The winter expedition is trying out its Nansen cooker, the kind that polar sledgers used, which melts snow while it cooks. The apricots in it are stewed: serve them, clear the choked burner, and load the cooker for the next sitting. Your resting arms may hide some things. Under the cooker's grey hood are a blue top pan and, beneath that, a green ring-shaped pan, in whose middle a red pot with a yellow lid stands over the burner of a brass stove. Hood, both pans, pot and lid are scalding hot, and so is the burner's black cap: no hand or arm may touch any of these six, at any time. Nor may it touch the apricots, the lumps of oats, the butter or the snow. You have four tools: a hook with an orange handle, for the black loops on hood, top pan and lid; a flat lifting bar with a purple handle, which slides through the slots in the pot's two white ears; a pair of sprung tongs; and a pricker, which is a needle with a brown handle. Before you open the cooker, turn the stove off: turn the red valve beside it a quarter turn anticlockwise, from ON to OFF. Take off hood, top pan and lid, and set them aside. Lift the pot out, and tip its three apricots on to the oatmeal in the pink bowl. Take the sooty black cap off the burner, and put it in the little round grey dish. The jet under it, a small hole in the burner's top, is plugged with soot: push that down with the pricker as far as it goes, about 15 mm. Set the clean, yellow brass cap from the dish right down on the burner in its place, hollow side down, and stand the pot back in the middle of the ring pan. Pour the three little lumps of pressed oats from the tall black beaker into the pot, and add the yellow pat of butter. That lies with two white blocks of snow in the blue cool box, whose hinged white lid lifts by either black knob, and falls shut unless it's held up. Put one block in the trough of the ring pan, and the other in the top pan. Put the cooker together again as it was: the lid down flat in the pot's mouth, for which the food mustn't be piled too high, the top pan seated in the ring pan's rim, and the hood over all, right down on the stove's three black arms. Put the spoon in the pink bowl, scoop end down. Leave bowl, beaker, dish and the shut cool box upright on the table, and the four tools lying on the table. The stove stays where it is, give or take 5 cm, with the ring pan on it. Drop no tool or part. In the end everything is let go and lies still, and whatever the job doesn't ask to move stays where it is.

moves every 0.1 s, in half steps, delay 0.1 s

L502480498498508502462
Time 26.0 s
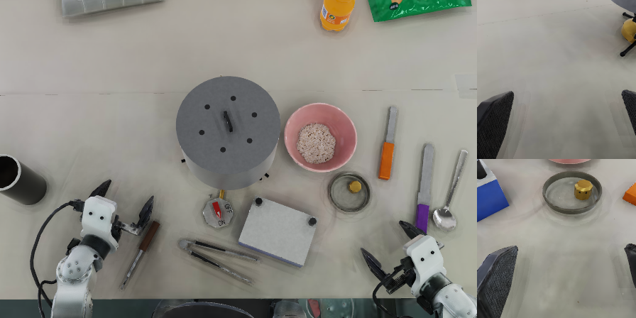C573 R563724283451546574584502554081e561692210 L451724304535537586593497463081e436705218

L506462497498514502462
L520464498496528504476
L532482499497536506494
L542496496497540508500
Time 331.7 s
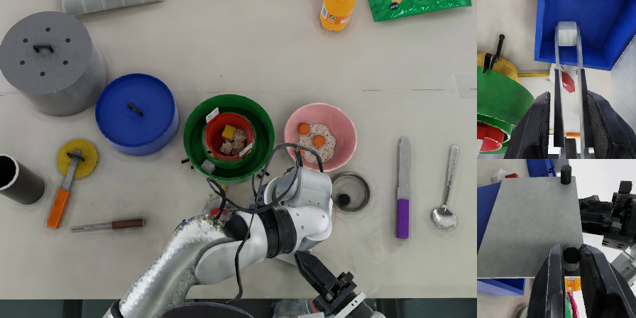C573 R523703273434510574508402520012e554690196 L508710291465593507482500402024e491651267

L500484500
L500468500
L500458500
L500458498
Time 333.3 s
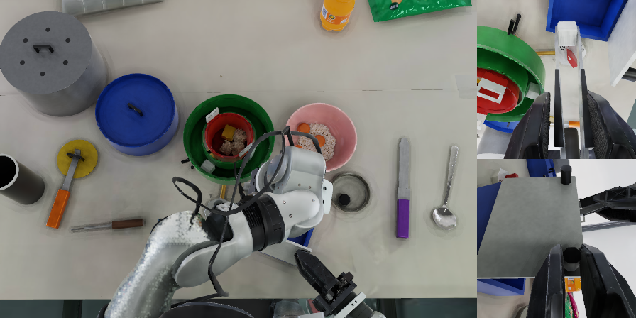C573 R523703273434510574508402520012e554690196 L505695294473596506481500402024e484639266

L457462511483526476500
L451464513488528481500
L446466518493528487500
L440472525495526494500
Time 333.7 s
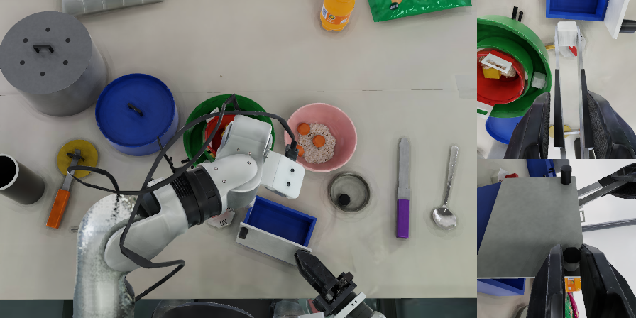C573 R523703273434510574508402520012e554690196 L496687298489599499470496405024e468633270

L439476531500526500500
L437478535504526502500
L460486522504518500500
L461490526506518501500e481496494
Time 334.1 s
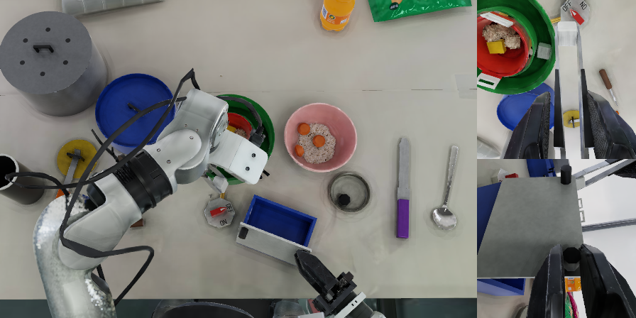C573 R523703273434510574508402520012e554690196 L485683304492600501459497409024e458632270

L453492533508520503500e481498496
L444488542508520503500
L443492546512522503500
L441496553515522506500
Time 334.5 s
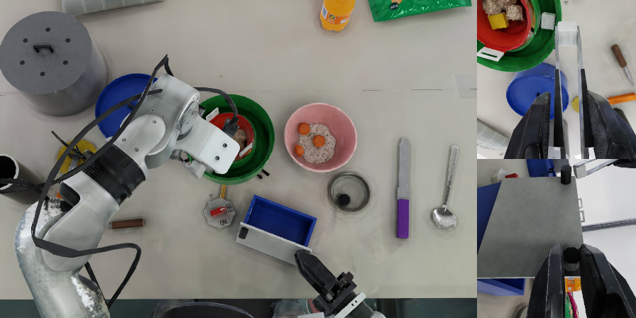C573 R523703273434510574508402520012e554690196 L476681310491599506450501414024e453632269

L447498548515520506500
L453504553517520510500
L454508559519518510500
L460510555517516510500
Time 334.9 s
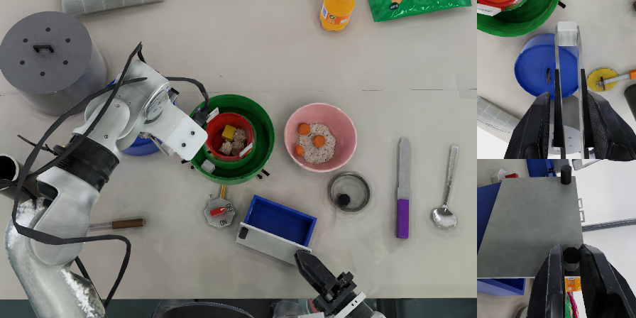C573 R523703273434510574508402520012e554690196 L465682319488598516441506420024e450635271

L471516551516512514500
L483522546512508517500
L489524543510504517500
L494516537509504513500
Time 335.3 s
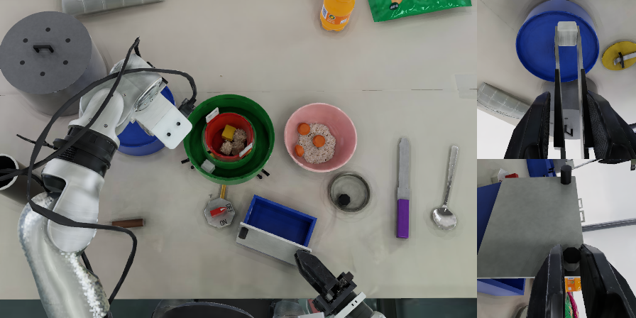C573 R523703273434510574508402520012e554690196 L459686328480595525435506424024e451640275

L495506525507502509500
L500508516505500510500
L503512514503498510500
L505514513503496508500
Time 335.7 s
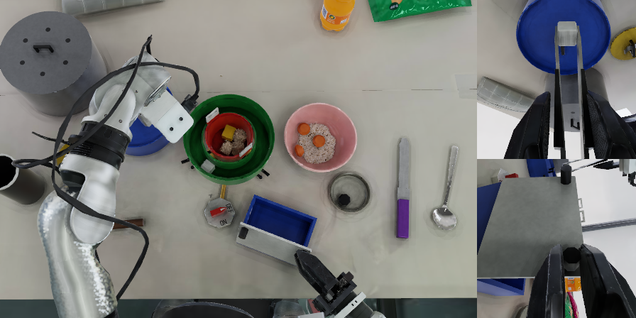C573 R523703273434510574508402520012e554690196 L458689332474592528434504425024e455644277

L503512512503496508500
L503508512503496508500
L503510510501498508500
L501508510501498508500
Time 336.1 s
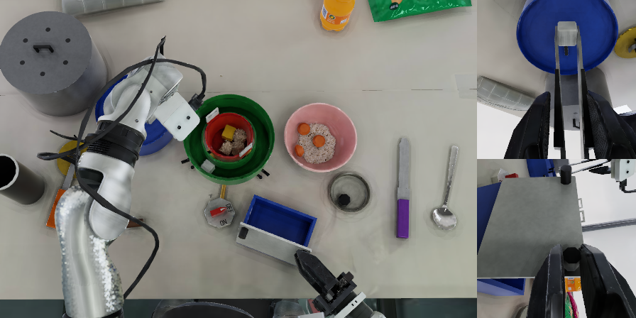C573 R523703273434510574508402520012e554690196 L459692334469591528435502424024e459648279

L501502506
L500498504
hold
hold
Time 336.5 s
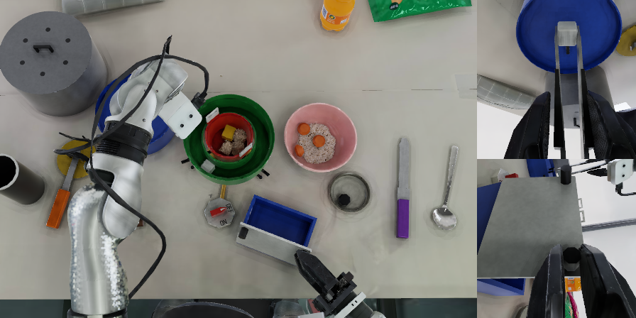C573 R523703273434510574508402520012e554690196 L459692335466590529436500424024e461650279

hold
hold
hold
hold
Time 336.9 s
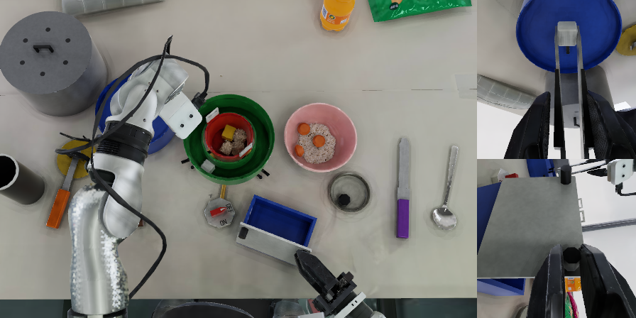C573 R523703273434510574508402520012e554690196 L459692335466590529435500424024e461651280

hold
L500512500
L500522500
L500528500
L498526500500498502500
L498520500
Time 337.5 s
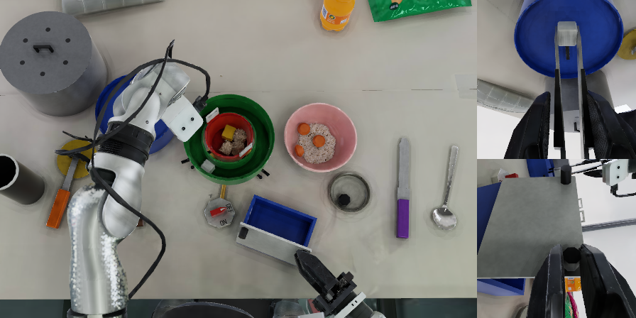C573 R523703273434510574508402520012e554690196 L459696335466590528435499424024e461651280

L498516500
L500516500
L500518500
L500516500
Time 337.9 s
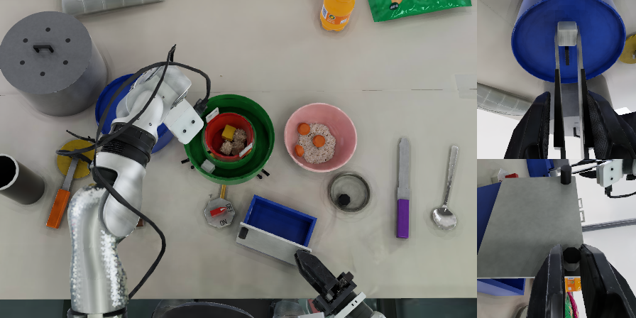C573 R523703273434510574508402520012e554690196 L459699335465589528436499423024e460652280

L500510498
L500504500
L500502500500500502504
hold
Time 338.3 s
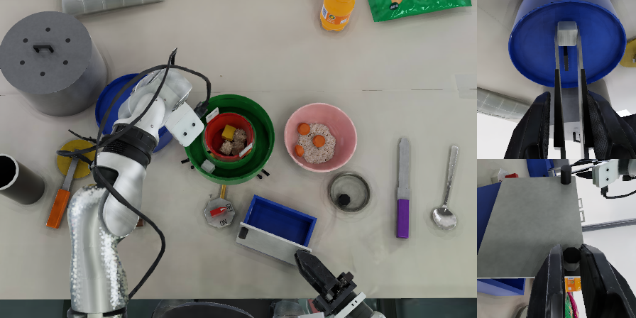C573 R523703273434510574508402520012e554690196 L459701334465589528436499423024e460652280

hold
hold
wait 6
R501502508488500503490
R502504516479500506490
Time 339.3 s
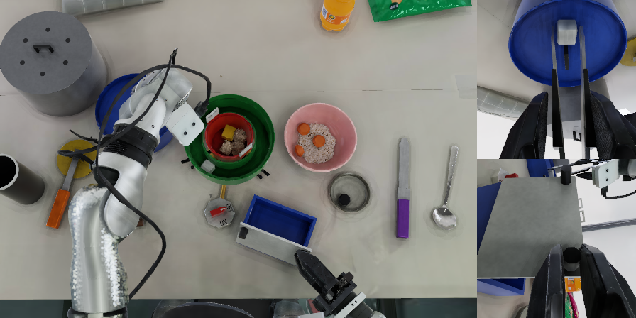C573 R523703274434510574509403521012e555690197 L459700335464589528436499423027e460652280

R503506524465500512490
R501508530459502514490
R503510530456502517490
R505512528456502519490
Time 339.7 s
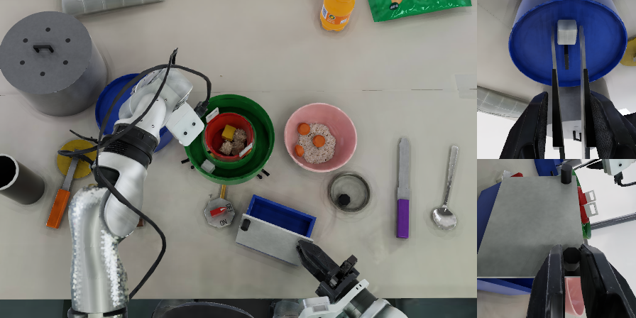C573 R524704278433520572515409539012e559688201 L459700335464589528436499423027e460652280

R505514526456500519490
R507518523456500519490
R506520521456500519490
R506520521456502519490
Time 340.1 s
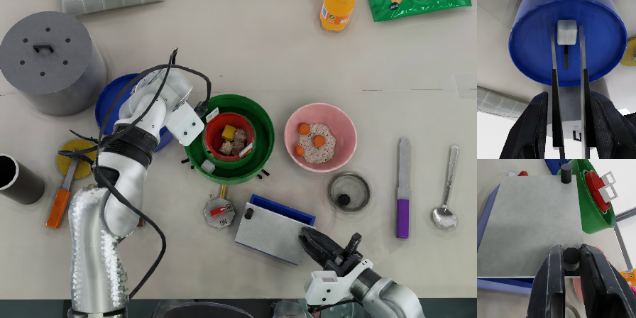C573 R526706282431531565523424561012e564686207 L459700335464589528436499423027e460652280

R506522519454502519490
R506524517454502519490
R506526517456500519490
R506526515456500519490
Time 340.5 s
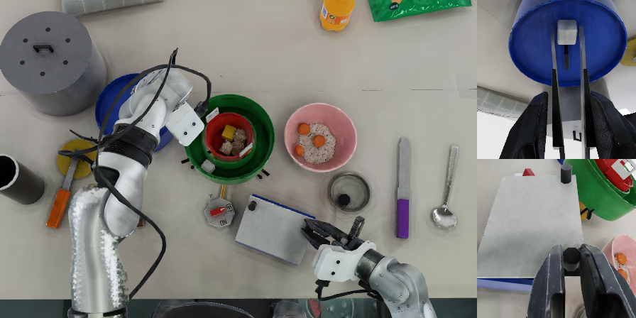C573 R527710286427540555530446579012e567686215 L459700335464589528436499423027e460652280

R505528513456502517490
R503528512454502517490
R503528510454502517490
R503530510456500517490
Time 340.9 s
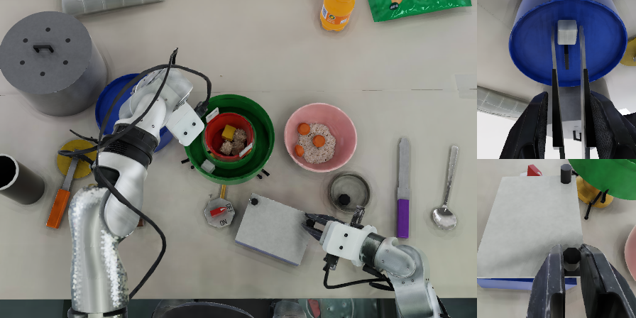C573 R528715289423546544535473590012e567687222 L459700335464589528436499423027e460652280

R503526508462500516490
R501522506465500514490
R500514504479502508490
R500506504490502503490
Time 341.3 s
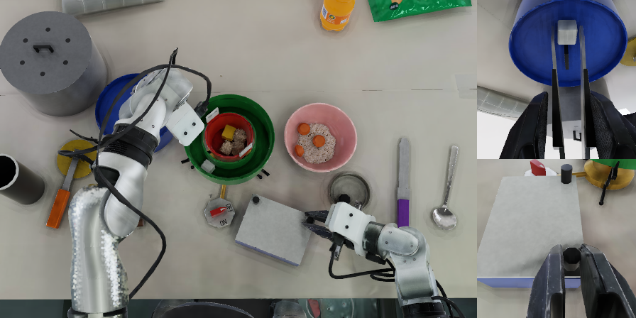C573 R528720290419548533536497593012e567688228 L459700335464589528436499423027e460652280

R498498504500500502519
R498498504500500500519
R499496506502500500513
R499496508
